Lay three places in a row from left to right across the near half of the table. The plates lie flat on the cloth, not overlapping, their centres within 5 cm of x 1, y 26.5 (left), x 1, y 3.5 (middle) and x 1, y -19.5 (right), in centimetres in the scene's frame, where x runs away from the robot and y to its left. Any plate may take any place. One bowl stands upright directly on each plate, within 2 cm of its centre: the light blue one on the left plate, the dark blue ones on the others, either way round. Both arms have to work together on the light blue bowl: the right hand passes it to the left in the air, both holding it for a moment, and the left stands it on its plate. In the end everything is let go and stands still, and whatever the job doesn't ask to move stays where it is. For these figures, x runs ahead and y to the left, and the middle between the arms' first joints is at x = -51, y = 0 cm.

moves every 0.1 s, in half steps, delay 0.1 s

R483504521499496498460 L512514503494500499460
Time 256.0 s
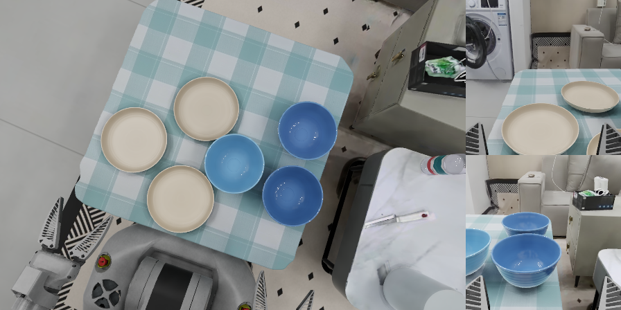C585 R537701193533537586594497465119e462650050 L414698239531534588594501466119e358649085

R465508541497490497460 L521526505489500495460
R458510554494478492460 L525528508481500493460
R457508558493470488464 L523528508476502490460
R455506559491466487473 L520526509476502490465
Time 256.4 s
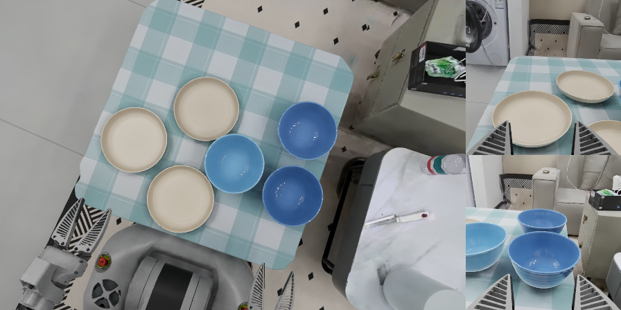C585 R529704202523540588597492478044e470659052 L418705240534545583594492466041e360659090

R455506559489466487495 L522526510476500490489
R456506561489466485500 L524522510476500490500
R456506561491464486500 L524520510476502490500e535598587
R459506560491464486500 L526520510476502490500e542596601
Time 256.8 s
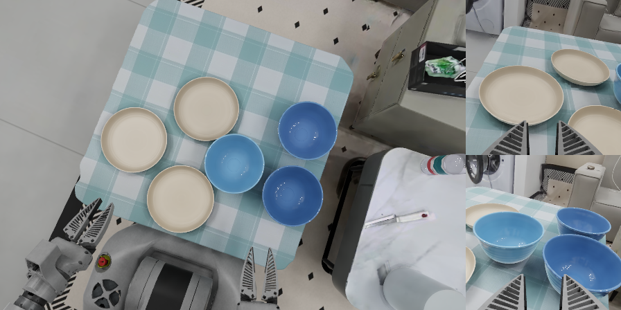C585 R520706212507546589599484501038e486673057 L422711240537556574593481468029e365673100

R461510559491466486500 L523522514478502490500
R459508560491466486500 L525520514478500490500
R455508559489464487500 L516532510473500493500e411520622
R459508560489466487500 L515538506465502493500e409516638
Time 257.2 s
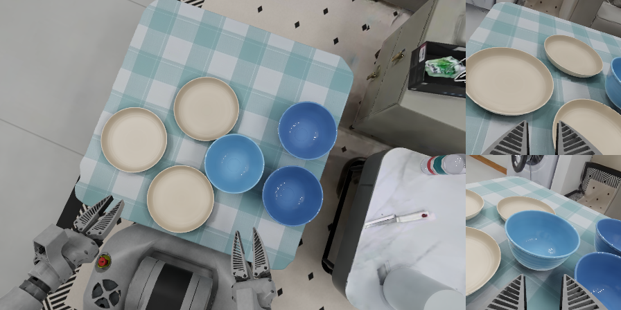C585 R509709224487554583592476530038e510685074 L428716242542563566591469471029e363685117

R463508561491466486500 L513544507459502492500e396502650
R463506561491466486500 L510544509455502489500e380478656
R465506559491466486500 L503548511453500491500e365448657
R488498540497482489500 L494542509462498495500e386442621
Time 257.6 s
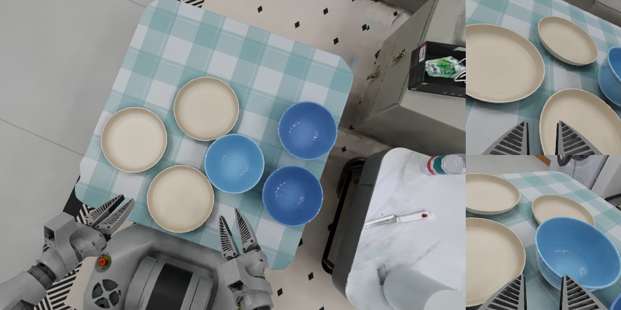C585 R500712233473561575582473551038e527688092 L433720242548568555588460474029e353685131

R493496535497484489500 L487540511469498499500e414444599
R477506534492480492500 L495530513480500499500
R486500540494482490500 L506520508484500496500
R497496528499490494500 L504510507492500498500e469464536
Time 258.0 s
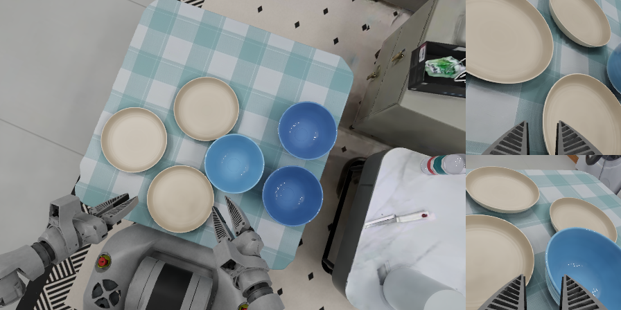C585 R495714241466566567570470565038e538686108 L434727242551577539586452483029e337676149

R497496522501494496500 L504508507494500499500e464458530
R486500517499494498500 L503514503
R487498520 L506514501494500499500
R496498517500498498500 L505508503e477466527
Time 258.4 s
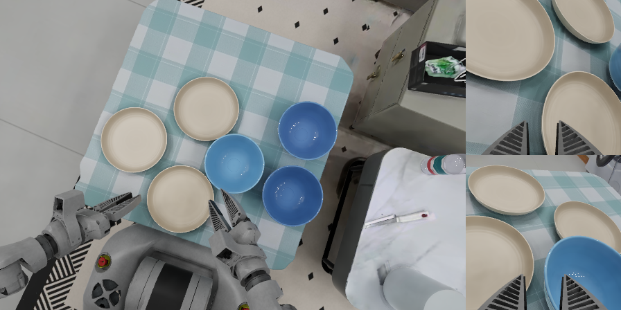C585 R493714244465567565567469567038e541685114 L435729243551578536586451484029e333671155

R495500513500498500500 L505506505496498499500e468454529
R495500513498496500500 L500510502
R491500512 L502508500496500499500
R493496513 L504506501e482464522
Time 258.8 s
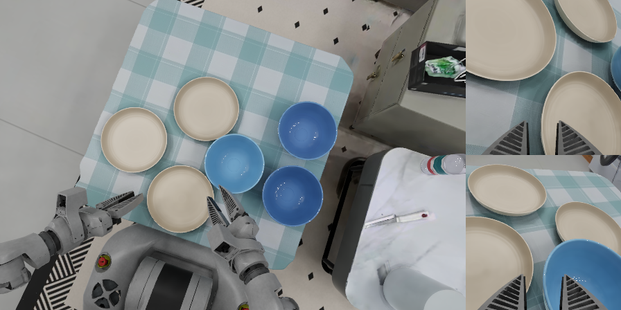C585 R492714246464568564566470569038e541685118 L436730244552578535585450486029e330665159

R493498511500498498500 L506506501496500499500e479456528
R498500508 L500508498
R501500504 L498504500
Le495488505
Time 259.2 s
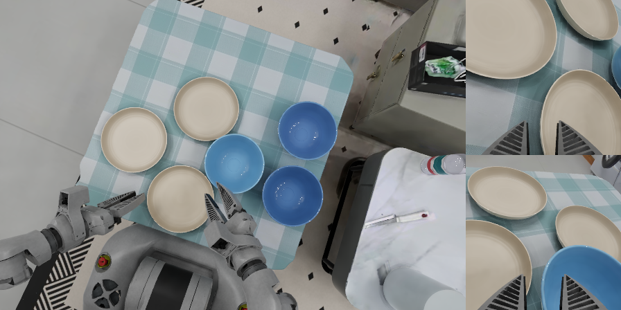C585 R490714248464568564565469569038e542685120 L437731244552578534585449486029e328661162

Le495488505
hold
hold
hold
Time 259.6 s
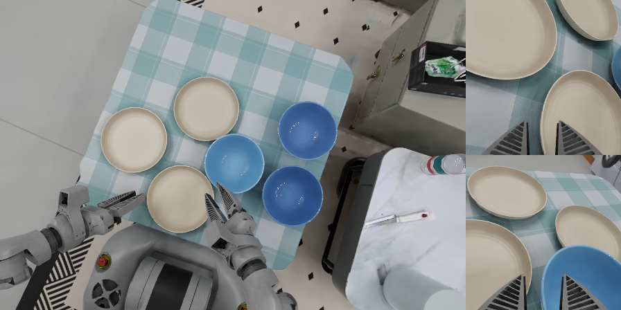C585 R490714248464568564565469569038e541685120 L437731244552578534585449487029e328660163

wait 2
R498522510 L508510502
R495544519 L514520503
R495546528 L514522512
R495544530 L513522513e499488522
R496532526 L511518513e496480524
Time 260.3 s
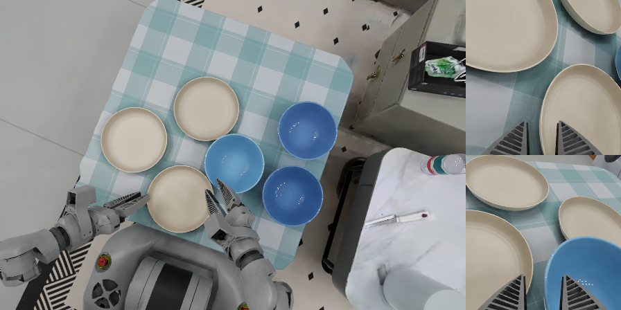C585 R490723251464569563565470570038e539686120 L440736243553579533585449487029e328661164

R497522522 L505516514
R497508514502500500462 L506512510
R498500508502500500462 L506510510
R499496506502500500483 L506508510
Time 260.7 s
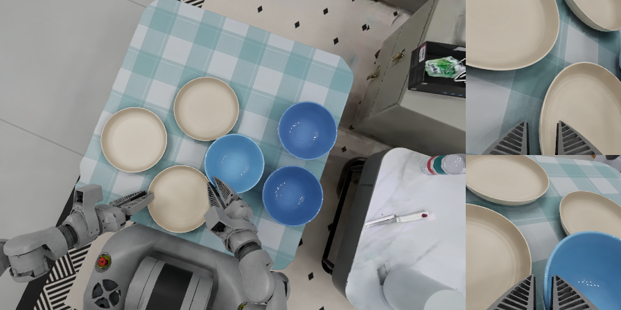C585 R489728254464569563565470569004e537687121 L442740244552579533585449487029e329659168

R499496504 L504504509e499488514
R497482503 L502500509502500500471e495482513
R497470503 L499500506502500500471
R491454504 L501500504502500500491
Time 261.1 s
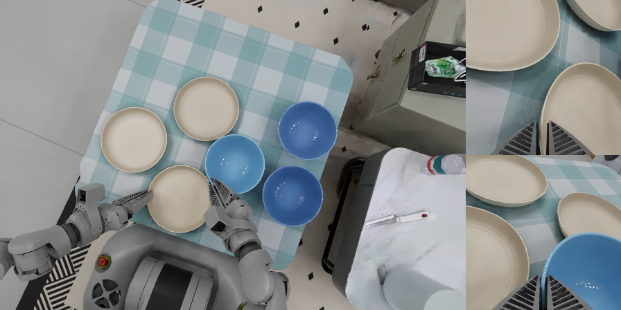C585 R489726254465569563565470569004e538687123 L443740245552578533585449487004e329658170

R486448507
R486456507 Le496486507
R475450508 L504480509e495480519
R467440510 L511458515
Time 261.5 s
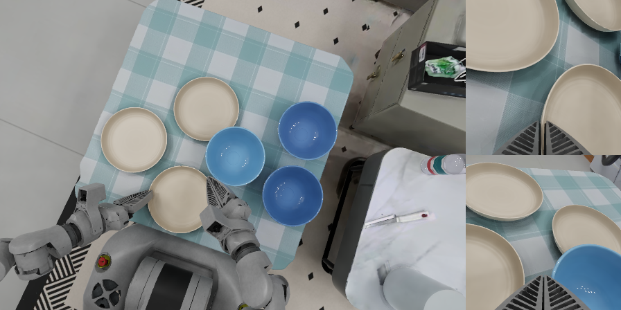C585 R486717255465569563566470569000e538686128 L443740245552579533585449487004e328657171

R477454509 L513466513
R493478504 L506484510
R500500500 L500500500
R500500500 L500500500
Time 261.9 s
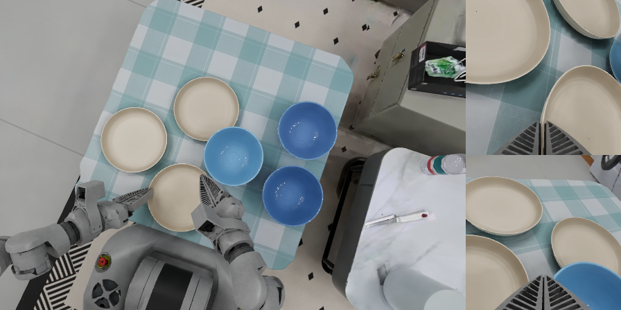C585 R484712257465568564566470569000e538685133 L444736246552579534585449487004e328656173

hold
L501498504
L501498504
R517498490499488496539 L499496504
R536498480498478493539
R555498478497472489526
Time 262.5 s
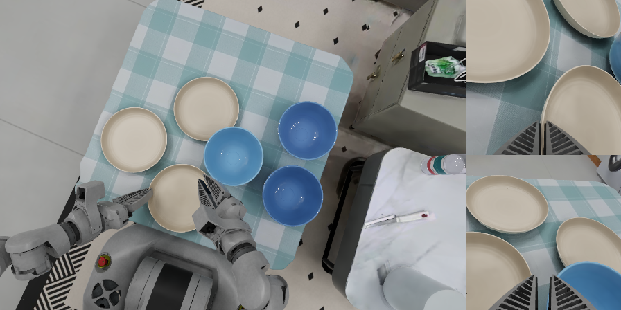C585 R485712255461569561561470573023e541683132 L444736247552578534585449487004e328656173

R553502476495468488500
R556506483495466486500
R553512486497466487500
R536530496497468489500
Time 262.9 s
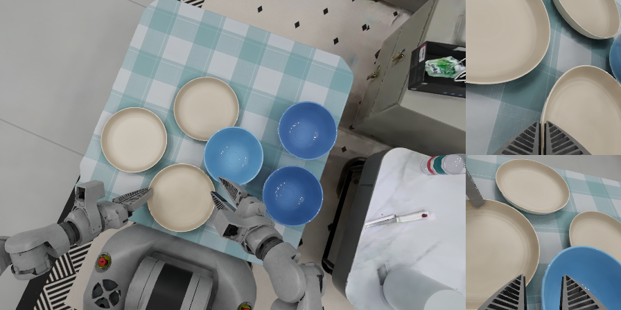C585 R496714249453576546536469588038e552674132 L444736247552578534585449487004e328656173

R521542505497470489500
R505542520499484494500e505486530
R493540527e499494520
R496532526
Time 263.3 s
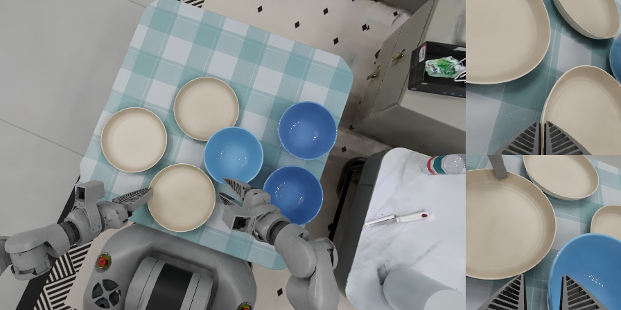C585 R497724251452579538524470592038e554671136 L444736247552578534585449487004e328656173

R493526519
R493512511500500500462
R497502505500500500462
R499500504502500500483
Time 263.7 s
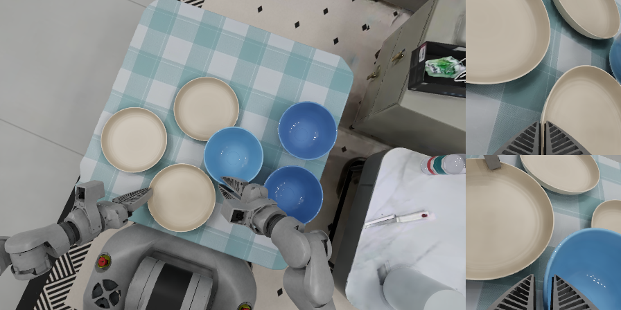C585 R496728253451579538524470592010e553672137 L444736247552578534585449487004e328656173

Re506492499
R500488500e512486503
R500472500
R495454505
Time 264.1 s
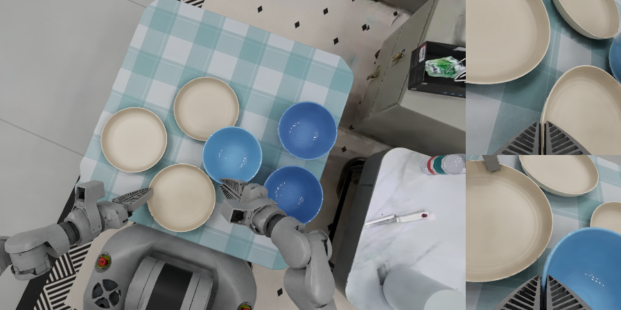C585 R496726253451578538523469592003e554670138 L444736247552578534585449487004e328656173

R488442505
R481430512
R472428514
R479452511e506478526
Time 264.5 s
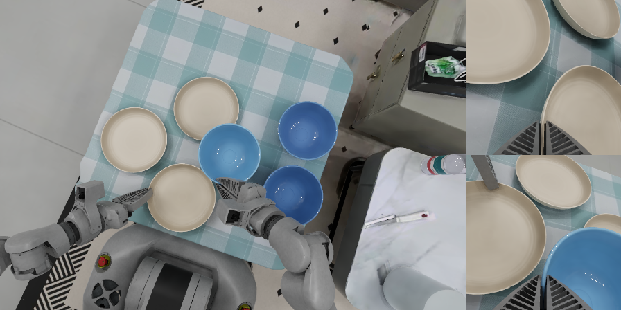C585 R492714254452579538523470592003e555667141 L444736247552578534585449487004e328656173

R492478508e507484512
R505494505
R503496503
hold
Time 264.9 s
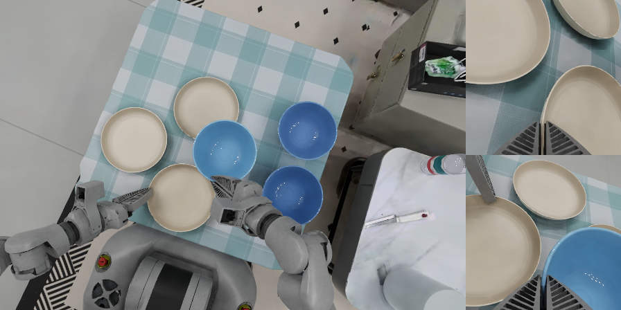C585 R491712255451578538523469592003e555665143 L444736247552578534585449487004e328656173

hold
hold
hold
R491498504 L513500513
R480498507 L526498527
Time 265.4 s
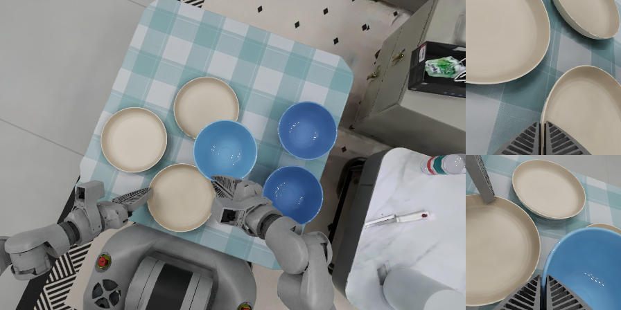C585 R491711255451578539524469592003e555665144 L445736247552579533585449486004e329656175

R469496509 L530490544499498498497
R468492513 L535482552e522494555
R479494509e502488517 L520486536e511482540
R482494508e505486514 L513488538502500499497
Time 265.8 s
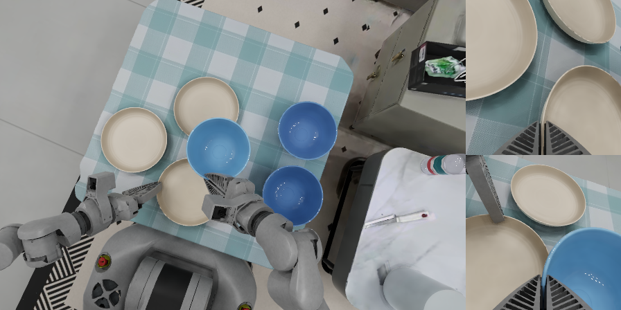C585 R485711256451578538524470592003e554665147 L451735254553578533585448487004e333657183

R487490511500498500498 L520502527499500498497
R482492508 L523500526
R485496503 L515498516e507492520
R487498501 L506506510e502486517
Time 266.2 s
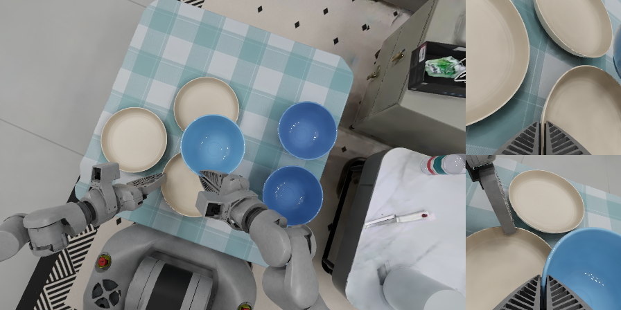C585 R483709258451578538523469592003e554664150 L455735257554578532584447488004e335657187

R489498502 L501512513500500498497
R489500502 L500516508
R492500500e505490503 L499516504
R494500501e507490504 L501514502
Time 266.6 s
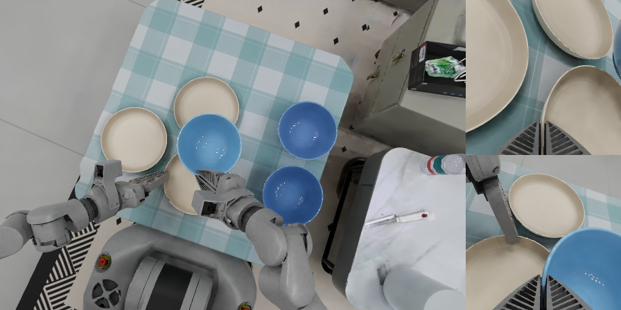C585 R480710258450578537523470593003e553664151 L455737259555577533583446488004e336656189

R499496506 L503512505e503494511
R495498505 L503512503e503492511
R491500502 L498508510
R496500501 L498506508
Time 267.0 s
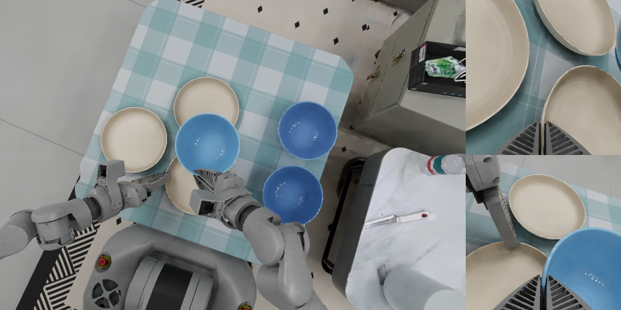C585 R480709259450578538523470593003e553663152 L456739259555577532583446487004e337656190

L497504503
hold
hold
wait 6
L500500500500500500525
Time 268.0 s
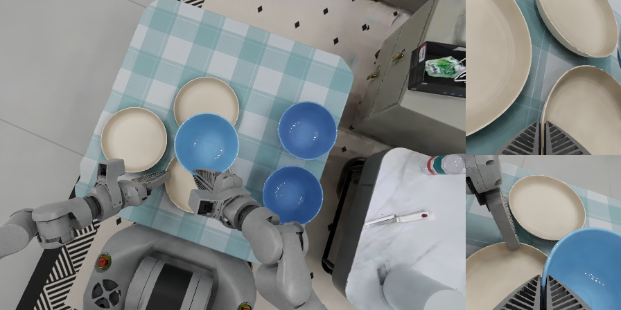C585 R479709259451578538523470593003e553663152 L456740260555577533583446487004e337656190

L500500500500500500525
L486474497500500500517
L471448493
L477420494505504503500
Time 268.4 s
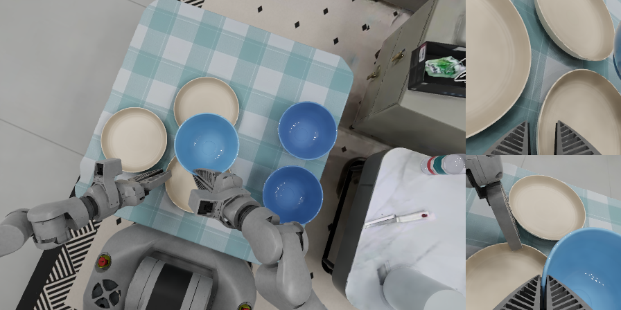C585 R479709259451578538523470593003e553663152 L454735260555577533583446487026e335653190

L484408496513510505500
L497398512519516507512
L504404515520518509512
L515406539523516508507
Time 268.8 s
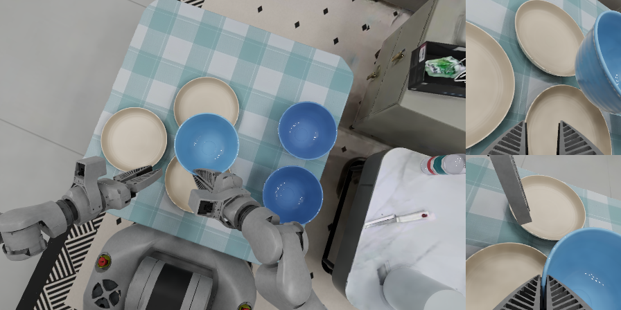C585 R479709259451578538523470593003e553663152 L451717262555575537584451477034e331642190

L526416547521516507500
L530432555519514505500
L533440559518512502500
L535458558517512504500
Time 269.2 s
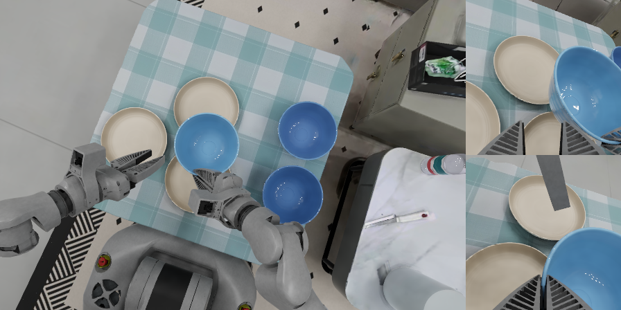C585 R479709259451578538523470593003e553663152 L457702273555572541583459461038e335640198

L537464560517510504500
L542476557516510502500
L544486556516512502500e537508542
L545508542512510503500e537510536
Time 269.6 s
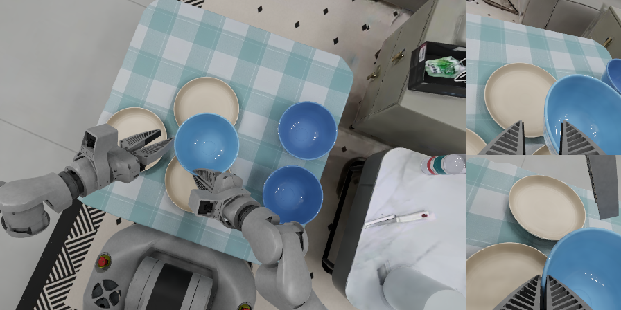C585 R479709259451578538523470593003e553663152 L464700284556569545580466451038e342643205

L537514536508504502500
L528514519
L521518507
L516524502
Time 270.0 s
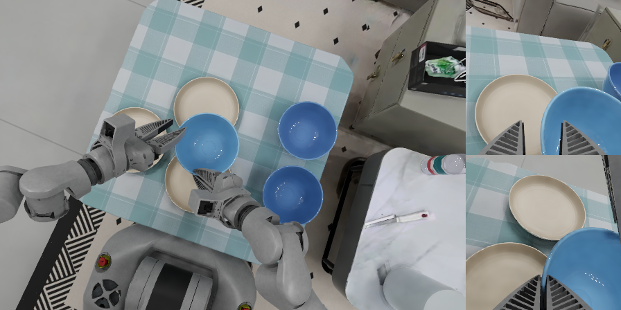C585 R479709259451578538523470593003e553663152 L470703290557568547580469449038e348646210

L514524501
L512520501
L510512502
L508510502
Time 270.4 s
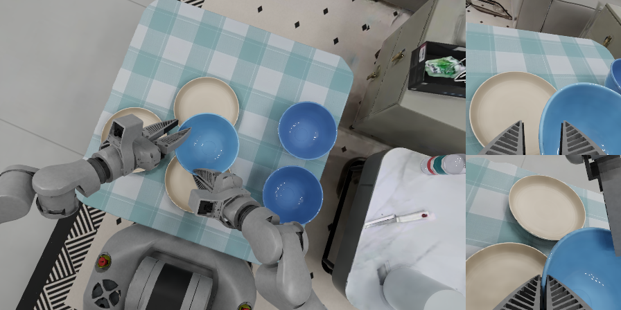C585 R479709259451578538523470593003e553663152 L472707290557568547580469448038e350648211

L506510501
L506510501
L506512501
L508510502
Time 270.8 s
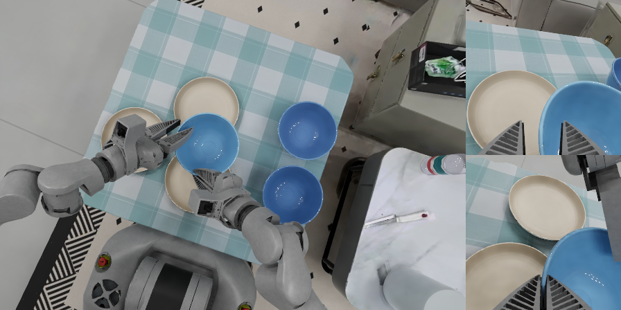C585 R479709259451578538523470593003e553663152 L473710290557568547580469448038e351649211

L506506499500502500462
L502500499500502500462
L500500500500500500483
hold
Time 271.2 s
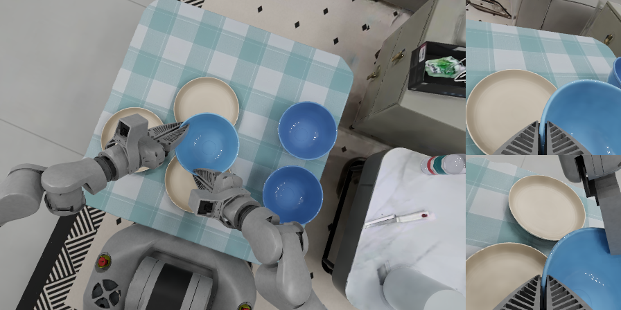C585 R479709259451578538523470593003e553663152 L473710291557568547580469448005e351650211

hold
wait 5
R500500500500500500536
R500498500500500500536
R507472489500500500524
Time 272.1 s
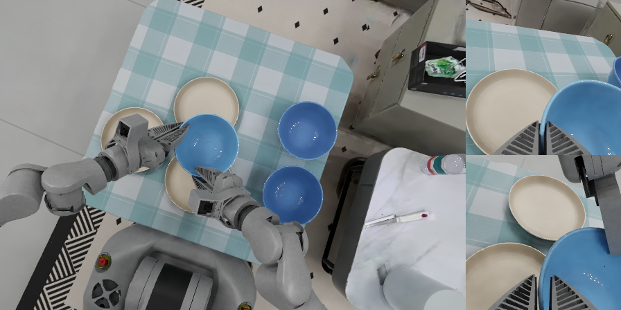C585 R479709259451578538523470593034e554662152 L473711291557568546580469448004e351650211

R513444479
R514456485
R528470478500506500500
R541464465500510500500
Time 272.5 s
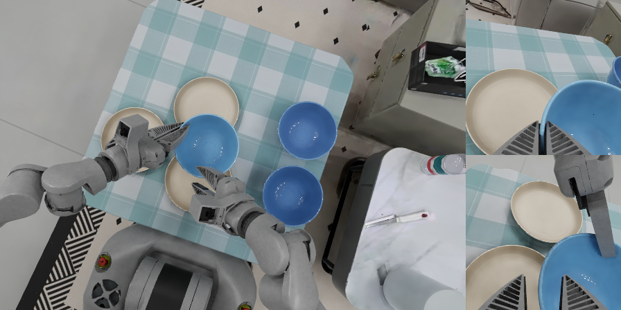C585 R482700255451578539524469592037e556660150 L474711290557568546580469448004e351650211

R533480475500508500500
R532500477498512500500 L476500505500502500497
R540504473498520500500e523490456 L454500510502504500497
R549510469498524500500e523492446 L436506517501508502497
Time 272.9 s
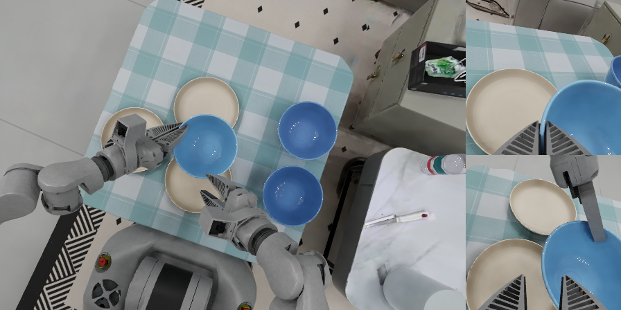C585 R488697251453578542530469590037e560658144 L472710291558568545578468447004e349648210

R555514470500522498500 L430512518501510502497
R551524467498522500500 L424514525501510502497
R548528464496522499500 L425518523500512502497
R547530466496522499500 L424516525500512502497
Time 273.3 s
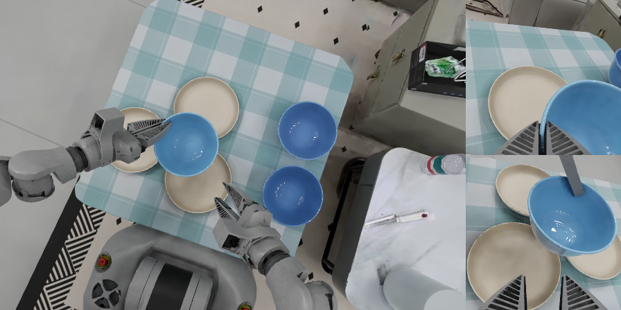C585 R499699245462578550546469583037e563657132 L458712293563567539572468439004e342641206

R545530466498522500500 L424514525501510502497
R545534466496522499500 L426516523501510502497
R544538463496522501500 L429518522501512502497e493490494
R543532465498522501500 L430514526501512502497e497494497
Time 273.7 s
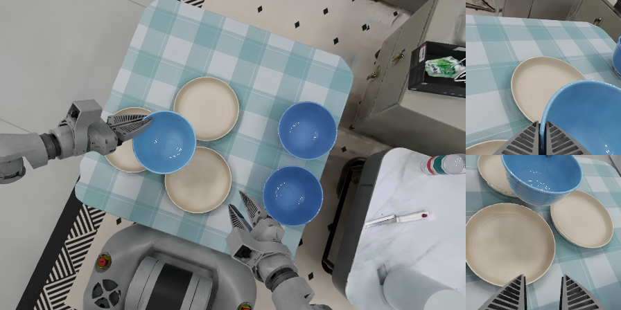C585 R507702241470577555557468576037e564658124 L446714297566567535567469432004e339636205

R542540461494522499500 L432522518498512501497
R540542462494522499500 L434522519500512502497
R539534466498522501500 L436510528502510500497
R519526474498512501500 L461500524
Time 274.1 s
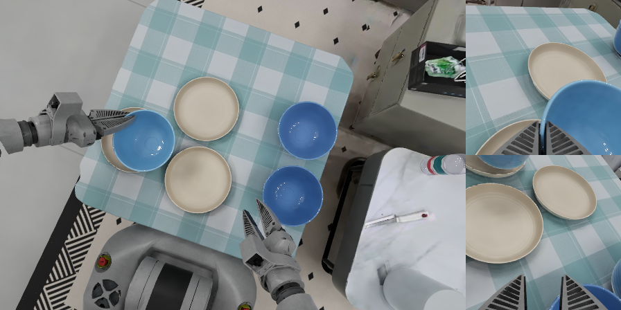C585 R518707236481577560570468564037e562661115 L432720299568569526559469426004e339635205

R514528475496510501500 L466504521504504499497
R523518481498512501500 L465512516504506499497e504512501
R522520478498512501500 L461516517502504500497e505512503
R512516484498508501500 L480512507
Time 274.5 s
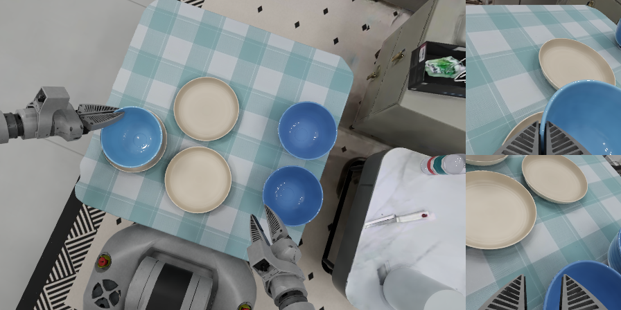C585 R522711233485578560574469559037e561663110 L426721302569568525557470423004e340635206

R509514488e506486483 L488512507
R513508491500504500500e509480480 L490512508
R516508492 L488516505
R510508492 L491514504
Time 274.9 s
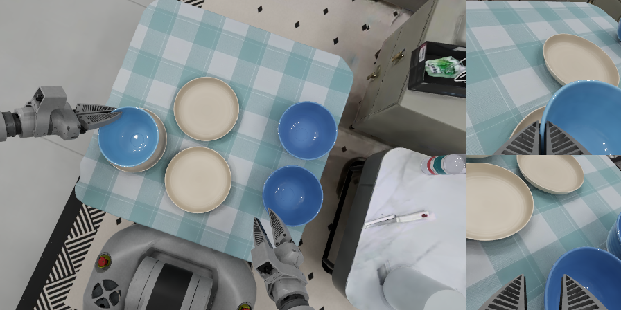C585 R525713230487578561576469557037e561662107 L424724303569568524557470423004e341636206

R508506494 L491512504
R510504494500502500500 L493512504
R508504494 L493512504
R507504496 L493510504
